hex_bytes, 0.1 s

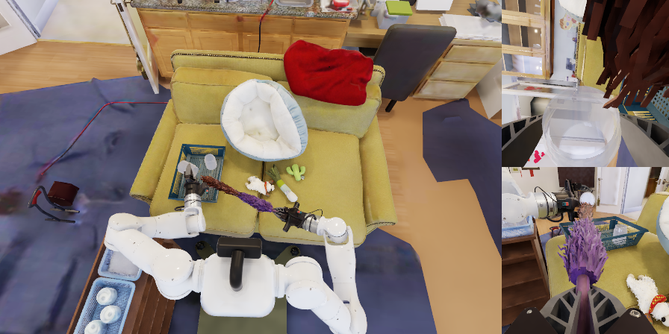R 109 1200 436, -83 36 42, 45 0 89, 5. L -306 1191 660, -15 5 99, 11 99 -3, 64. Camera 1403, 0 87 49, 100 0 0

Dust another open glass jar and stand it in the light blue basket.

8078178AD8308097EDFFF71378E7A37927D16C3BAA
